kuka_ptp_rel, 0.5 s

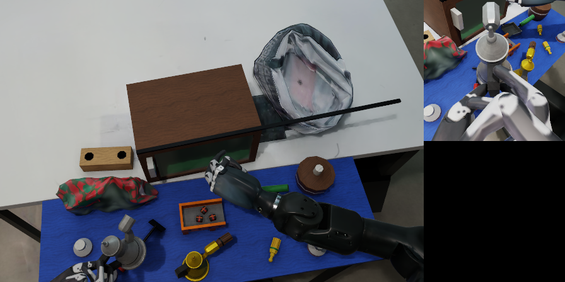R joints -51 -36 61 -12 -100 0 11, 499 -21 161, 63 19 -75, -8 98 18, 24, tips -74 89 151, -80 135 161, -83 101 130, -110 121 131, -97 103 84. L joints -20 79 -40 -19 101 11 66, 292 214 215, 55 -58 -60, -65 -75 12, 12, tips 65 102 153, 68 139 158, 74 111 130, 101 133 132, 88 112 84. Camera 140 38 957, 46 -5 -89, -11 -99 0

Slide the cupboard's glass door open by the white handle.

R: PTP_REL {A1 -3.62, A2 9.05, A3 2.99, A4 4.80, A5 -5.15, A6 -1.16, A7 3.58}
R: GRIP(30.0)
L: PTP_REL {A1 0.67, A2 -0.12, A3 1.01, A4 -0.29, A5 0.21, A6 -0.76, A7 -0.31}
L: GRIP(0.0)
